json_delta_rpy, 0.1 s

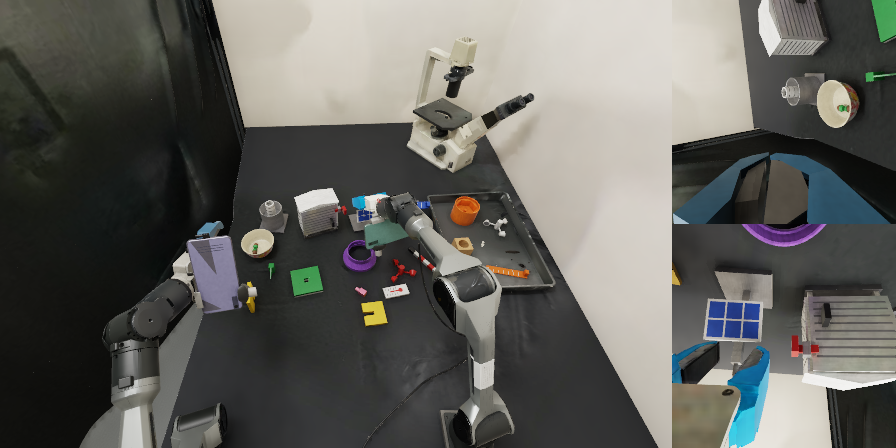R 634 -88 120, 72 18 -67, -23 97 0, 45. L 330 258 268, 87 -16 -47, -47 8 -88, 48. Camera -112 -6 858, 66 1 -75, 1 -100 -1

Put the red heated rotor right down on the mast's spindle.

{"right": {"position": {"x": -6.5, "y": -1.2, "z": 4.9}}}
